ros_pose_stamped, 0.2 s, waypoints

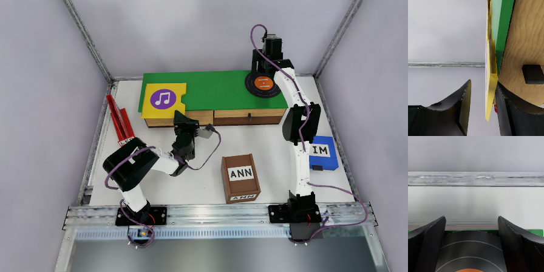R 646 -233 173, 83 0 -55, 0 -100 0, 69. L 371 152 177, 100 3 2, 2 0 -100, 31. Camera -178 35 956, 50 1 -87, -1 -100 -2
right_pose: {position: {x: 0.6463, y: -0.2329, z: 0.1735}, orientation: {x: 0.881, y: 0.002, z: 0.473, w: 0.001}}
right_gripper: {position: 0.0691}
left_pose: {position: {x: 0.3713, y: 0.1517, z: 0.1771}, orientation: {x: -0.504, y: 0.487, z: -0.497, w: 0.511}}
left_gripper: {position: 0.0308}

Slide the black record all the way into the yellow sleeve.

right_pose: {position: {x: 0.6378, y: -0.2339, z: 0.1479}, orientation: {x: 0.897, y: 0.004, z: 0.442, w: 0.006}}
right_gripper: {position: 0.0681}
left_pose: {position: {x: 0.3772, y: 0.1461, z: 0.1671}, orientation: {x: -0.500, y: 0.503, z: -0.491, w: 0.505}}
left_gripper: {position: 0.0298}
